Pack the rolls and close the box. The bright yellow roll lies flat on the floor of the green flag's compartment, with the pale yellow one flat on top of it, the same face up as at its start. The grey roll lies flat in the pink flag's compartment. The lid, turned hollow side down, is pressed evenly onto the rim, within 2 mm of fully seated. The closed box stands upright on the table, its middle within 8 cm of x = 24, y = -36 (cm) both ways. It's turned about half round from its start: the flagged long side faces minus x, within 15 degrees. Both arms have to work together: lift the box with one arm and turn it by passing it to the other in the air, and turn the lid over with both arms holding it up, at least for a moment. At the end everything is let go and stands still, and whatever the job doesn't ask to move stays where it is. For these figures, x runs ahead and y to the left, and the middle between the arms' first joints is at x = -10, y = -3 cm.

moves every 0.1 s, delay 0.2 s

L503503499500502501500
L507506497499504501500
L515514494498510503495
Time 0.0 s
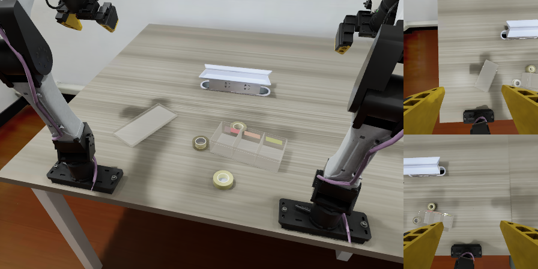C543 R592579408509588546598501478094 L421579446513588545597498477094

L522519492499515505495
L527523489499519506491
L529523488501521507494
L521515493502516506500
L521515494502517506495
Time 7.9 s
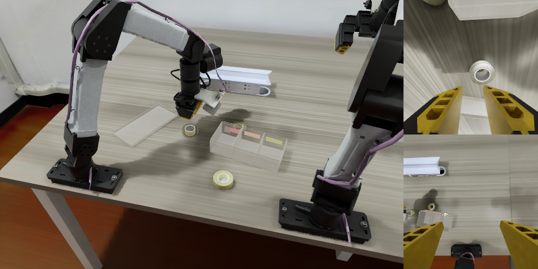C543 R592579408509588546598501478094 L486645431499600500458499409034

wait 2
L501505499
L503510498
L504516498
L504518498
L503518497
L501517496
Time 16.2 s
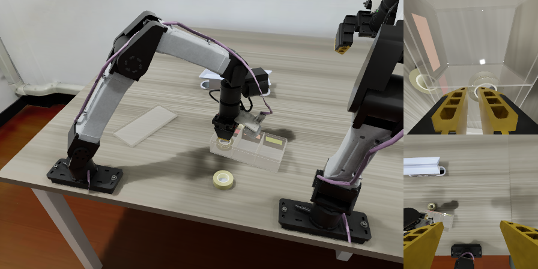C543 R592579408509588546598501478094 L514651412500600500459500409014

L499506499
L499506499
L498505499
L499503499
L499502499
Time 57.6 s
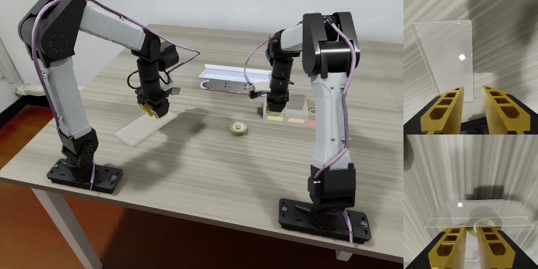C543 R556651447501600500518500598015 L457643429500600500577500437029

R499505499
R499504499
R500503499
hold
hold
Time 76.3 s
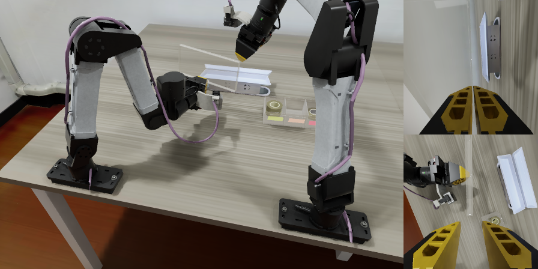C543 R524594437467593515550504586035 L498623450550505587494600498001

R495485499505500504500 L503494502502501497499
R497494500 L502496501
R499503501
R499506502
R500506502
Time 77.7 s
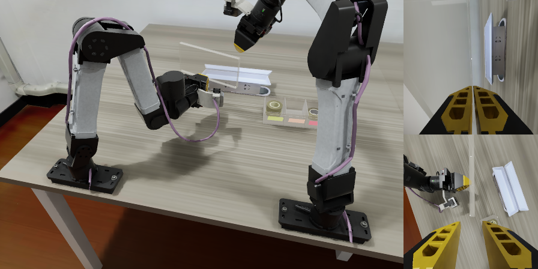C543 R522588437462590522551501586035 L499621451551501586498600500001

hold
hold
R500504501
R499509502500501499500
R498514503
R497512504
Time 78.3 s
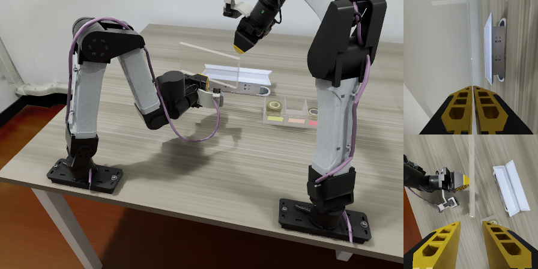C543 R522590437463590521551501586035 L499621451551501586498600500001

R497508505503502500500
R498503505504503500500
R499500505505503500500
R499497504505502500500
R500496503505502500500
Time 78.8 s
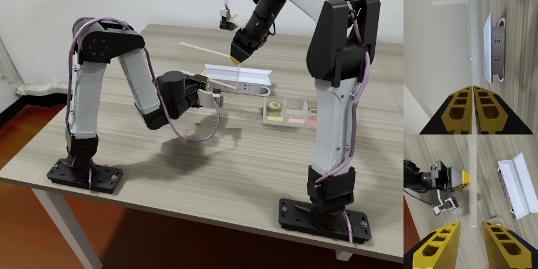C543 R520598438463591518551504586035 L499621451551501586498600500001

R500495502505502501500
R501493501504502501500
R502489500504502501500
R502485500505501501500
R502485499505501500500
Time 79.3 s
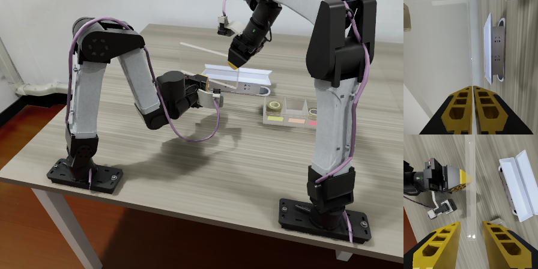C543 R519602439464591518552504586035 L499621451551501586498600500001

R502485499504501500500
R503485498504501500500
R503486499504501500500
R502488499503501500500
R501492500
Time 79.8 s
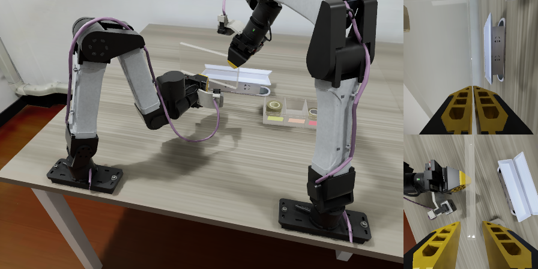C543 R519601439464591520552502586035 L499621451551501586498600500001

R501497501
hold
R500503499
R500503499
R500503500
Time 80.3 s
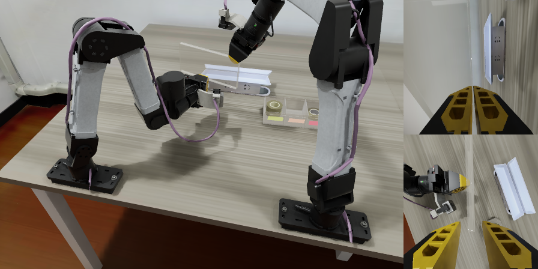C543 R520597439463590523552500585035 L499621451551501586498600500001

R500503500
R500503501
R500503501
R500502501
R500502501
R500502501500500500464
R500502501500500500464
R500502501500500500484
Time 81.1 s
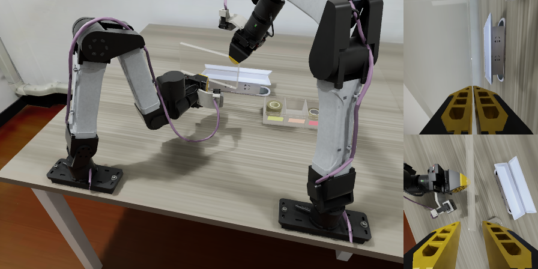C543 R520597439464590522552500585025 L499621451551501586498600500001

R499502501500500500489
R500502501500500500489
R500502501500500500489
R500502501
R499502501
R499502501
R499502500
R500502501
R500502501
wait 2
L500500499500500500523
L500499499500500499523
L500499499500500499516
hold
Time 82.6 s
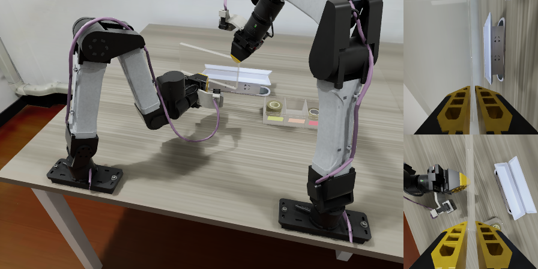C543 R520598439464591522553500585011 L499621451551501586497600500015

R500497500
R500497500
R500497500 L499500495
R500497500 L496500491
R503498499502499500490 L490501483
R507500499504499499490 L484502475498500500500
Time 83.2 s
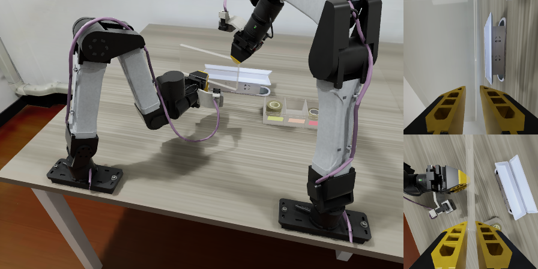C543 R520598439464591522553500585011 L499621451551500586498600500023

R518503498510497497490 L483498473495499498500
R527502497515495494490 L485492476492498494500
R537496498523494493490 L491493486486498491500
R542491504529493492490 L495502493481498492500
R543492506531491491490 L499511498476498493500
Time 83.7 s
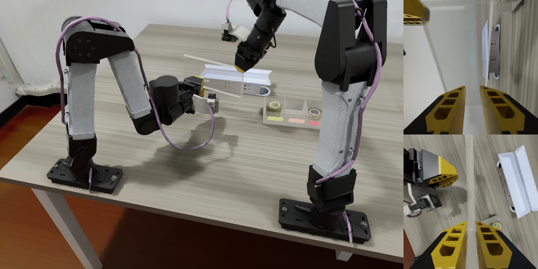C543 R525605436467592523550496586011 L496620442553503585501600497023

R542494509532490490490 L503514500473499493500
R541496510532490489490 L506513501472499492500
R541496510532490488490 L506513500472500492500
R541494511533490488490 L505515500471501492500
R541492512534489488490 L504515499471501492500
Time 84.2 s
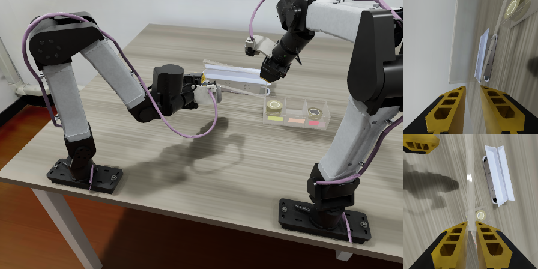C543 R542609434474585546542467585011 L497618441553516583514595472023

R541491511534489488490 L507513499470501492500
R538490511534488488490 L510510498471501491500
R536489510534487488490 L517508499471501491500
R534487510534486488490 L522508500471502491500
R534486510534486487490 L531509502471502491505
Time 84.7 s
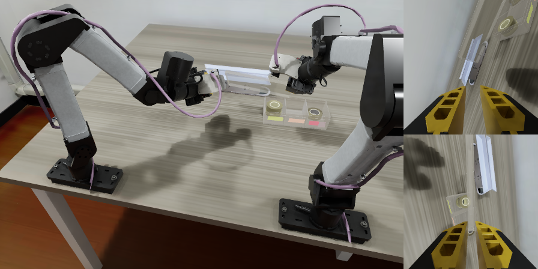C543 R561615433481571568530438573011 L501620443556535575525579445023

R533485509535485487490 L537514504470502492505
R519481509528487489490 L525519500476501496500
R518481508528487489490 L525517499477501496500
R521484508528487488490 L528514501476501495500
R516490504523489491490 L524510503481500496500
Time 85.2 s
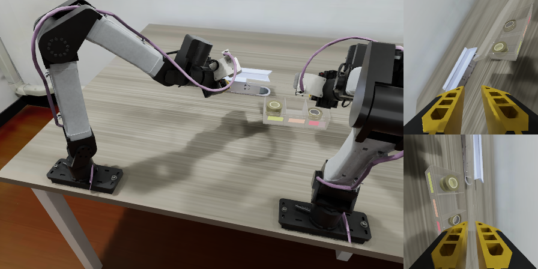C543 R578619433482551584516417554011 L515619446563546563533557425027

R522494502523490490490 L527509504479500495506
R521490503526489488490 L528511502477501495506
R515489503522490490490 L524511502481501496500
R513494501519492490490 L523511502480501496500
R507492502518491490490 L521511500480501497500
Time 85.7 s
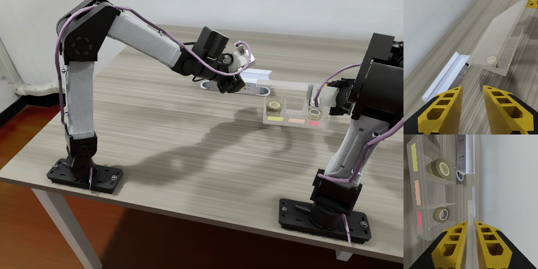C543 R588622433479533592506407535011 L527620449568552551537536414033

R506497501515492492490 L524509502481501496500
R504498499511495494490 L515509500485500498500
R500496499509496495490 L510511498486500499506
R498498499508496495490 L509511499487500500506
R498503499506497497490 L511509501488501500500
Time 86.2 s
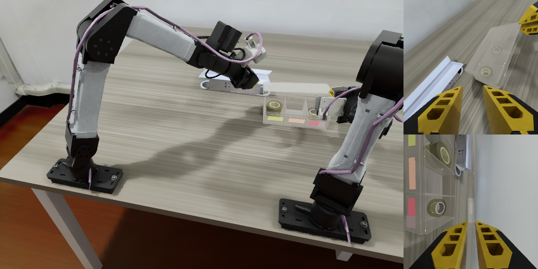C543 R593625434476522594498403523011 L537620450573555542538518409034

R498506498504498498490 L509508501490501500500
R499503498504498498490 L506508501491501500500
R500500498504498498490 L504509500492500501500
R499501498503499498490 L505509500492500501500
R499503498 L505508501492500501500
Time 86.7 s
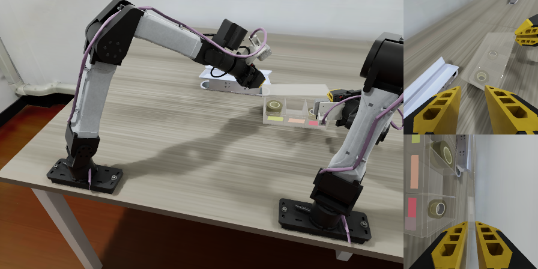C543 R593627434474519595496402519011 L542620451575556536538508408039

R498504498 L505508500492501501500
R499503498 L502508500494501501500
R498501498 L499509500495500502500
R498499498 L498509499496500502500
R498499498 L498509500496500502500
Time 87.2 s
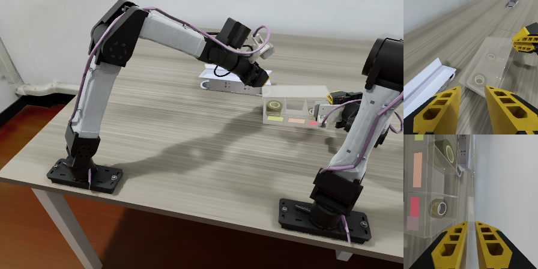C543 R593629434474518595495402518011 L544620451576556533538503408039

R499500498 L498509500497500502500
R499500498 L498509500497501503500
R499500498 L498507500497500502500
L498504500
hold
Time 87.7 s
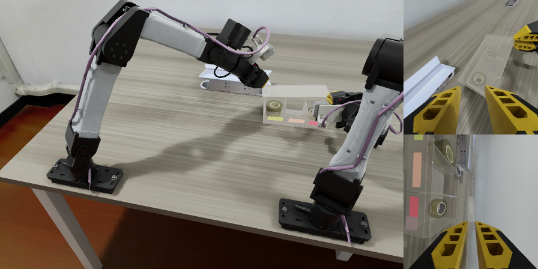C543 R593628434474518595494402517011 L544622451575558532539501408039

hold
hold
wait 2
R500504500500500500509
R500507501
R500512501502500499500
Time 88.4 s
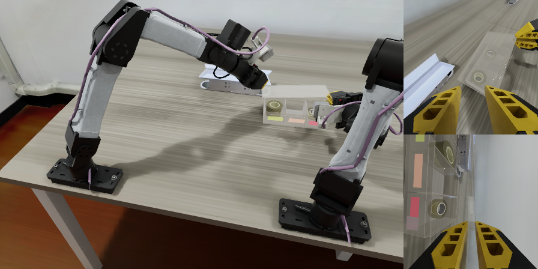C543 R592628434473517595494401516011 L544623451575559531539500408039

R500513501503500497500
R500511501503500496500
R500506501503500495500
R501500498504500495500
R501499495503500496500
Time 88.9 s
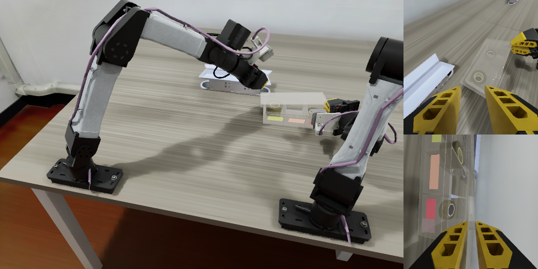C543 R592635433473518595494402517011 L544623451575559531539500408039

R501500492502500498500
R501499491
R502500492502500498500
R504501494503500498500
R506502495503499498500
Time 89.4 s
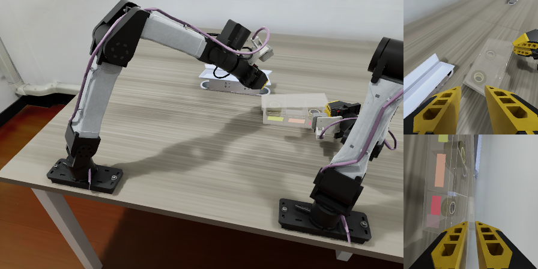C543 R593636431474516595491401514011 L544623451575559531539500408039

R507502496504499498500
R506501498503499498500
R507501499503500498500
R509500500503500498500
R509500500502500498500
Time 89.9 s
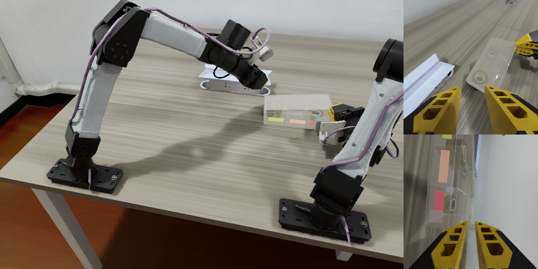C543 R595636429474513596489401510011 L544623451575559531539500408039

R509500500502501498500
R509500501
R508500502
R507500502
R506500502
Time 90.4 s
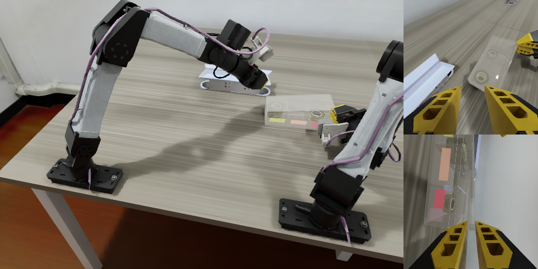C543 R596636428473511596488401508011 L544623451575559531539500408039

R506500502
R506500502
R506500502
R506500503
R505501502
R504501501
R503501501
R503501501
